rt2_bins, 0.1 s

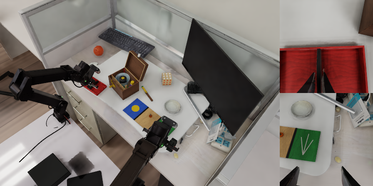R 250 -258 152, 70 10 -71, 14 -99 0, 62. L 252 323 23, 50 7 -86, 14 -99 0, 13. Camera -150 -491 1063, 43 43 -79, 71 -70 0

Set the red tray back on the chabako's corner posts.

0 128 128 128 128 128 128 70 128 128 128 128 128 128 255
